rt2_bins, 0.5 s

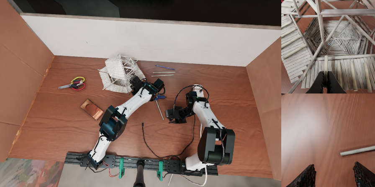R 269 -163 86, -15 57 -81, 97 25 -1, 45. L 442 86 143, 53 63 -57, 76 -65 -1, 3. Camera 66 9 914, 40 3 -92, 7 -100 0

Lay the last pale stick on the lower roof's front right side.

0 128 128 128 128 128 128 133 129 127 126 129 128 128 206
